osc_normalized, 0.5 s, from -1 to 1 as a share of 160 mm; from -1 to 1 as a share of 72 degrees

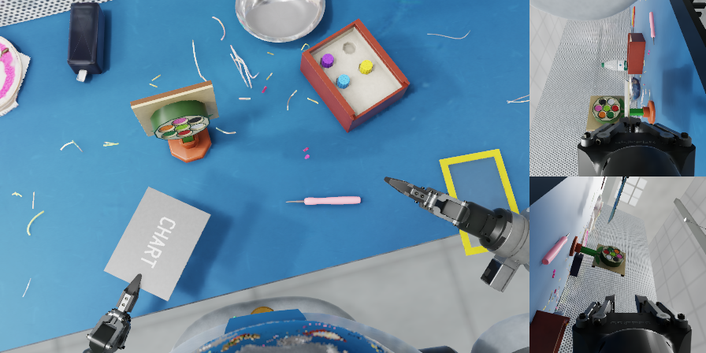R 285 -231 134, 48 86 18, -38 1 93, 30. L 192 188 99, 84 -54 -2, -2 0 -100, 3. Camera 80 2 1021, 27 -4 -96, -13 -99 0

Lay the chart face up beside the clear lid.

[0.059, 0.099, 0.071, -0.025, -0.034, 0.078, 0.41, 0.232, -0.290, 0.201, 0.001, -0.005, -0.183, 1.00]
